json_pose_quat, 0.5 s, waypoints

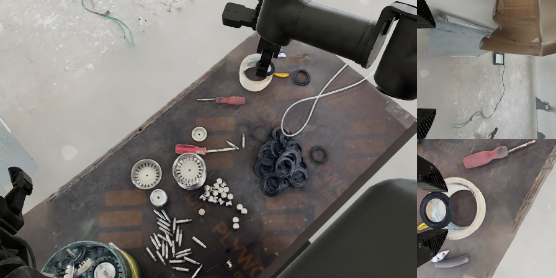R 404 -456 77, 0 1 -100, 41 -91 -1, 53. L 593 230 249, 81 -12 -57, -15 -99 0, 105. Camera 165 29 995, 21 -23 -95, -73 -68 0
{"right": {"position": [0.404, -0.456, 0.077], "rotation": [0.004, -0.977, -0.212, 0.000], "gripper": 0.053}, "left": {"position": [0.593, 0.230, 0.249], "rotation": [0.034, 0.884, -0.065, 0.462], "gripper": 0.105}}

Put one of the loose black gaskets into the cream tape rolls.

{"right": {"position": [0.417, -0.444, 0.076], "rotation": [0.003, -0.977, -0.212, -0.001], "gripper": 0.043}}
